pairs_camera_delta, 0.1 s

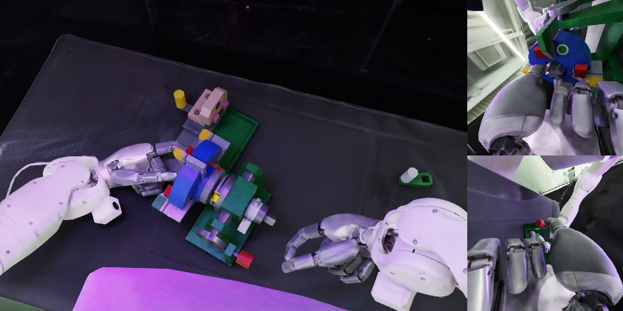R 91 173 633, -81 54 24, -24 6 -97, 36, tips -47 -71 200, -43 -113 200, -21 -75 99, -2 -79 92, 15 -87 82. L -99 27 737, 90 26 -35, 44 -46 77, 40, tips -49 73 199, -48 124 200, -20 75 102, 0 77 96, 19 83 84. Camera 796, 0 -40 -92

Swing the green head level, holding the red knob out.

R: position x=+0 y=+0 z=+0 rotation rx=+0.0 ry=-0.1 rz=-0.1 grip=+2 thumb thumb_x=+0 thumb_y=+0 thumb_z=+0 index index_x=+0 index_y=+0 index_z=+0 little little_x=+0 little_y=+0 little_z=+0 | L: position x=+0 y=+0 z=+0 rotation rx=+0.0 ry=+0.1 rz=+0.0 grip=-40 thumb thumb_x=+0 thumb_y=+0 thumb_z=+0 index index_x=+0 index_y=+0 index_z=+0 middle middle_x=+0 middle_y=+0 middle_z=+0 ring ring_x=+0 ring_y=+0 ring_z=+0
